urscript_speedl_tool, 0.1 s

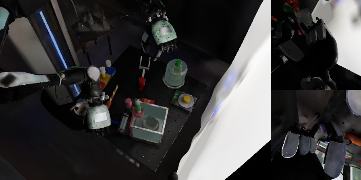R -164 889 328, 25 97 6, -24 0 97, 26, tips 41 100 68, 44 47 73, 24 75 5, 38 75 -8, 53 71 -22. L 66 726 591, -52 77 -37, 58 0 -81, 35, tips 21 -104 76, 22 -42 77, 16 -73 12, 32 -74 0, 49 -73 -10. Camera 902, 0 87 50, 100 0 0

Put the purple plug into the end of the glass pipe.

speedl(in_tool([-0.001, 0.010, -0.004, 0.01, -0.03, 0.06]), a=5) # right
rq_move(255) # right
set_thumb([0.003, -0.036, -0.009]) # right
set_index([-0.002, 0.028, -0.009]) # right
set_middle([0.000, 0.000, 0.000]) # right
set_ring([0.000, 0.000, 0.000]) # right
set_little([0.000, 0.000, 0.000]) # right
speedl(in_tool([0.000, 0.000, 0.000, 0.00, 0.00, 0.00]), a=5) # left
rq_move(143) # left
set_thumb([0.000, 0.000, 0.000]) # left
set_index([0.000, 0.000, 0.000]) # left
set_middle([0.000, 0.000, 0.000]) # left
set_ring([0.000, 0.000, 0.000]) # left
set_little([0.000, 0.000, 0.000]) # left
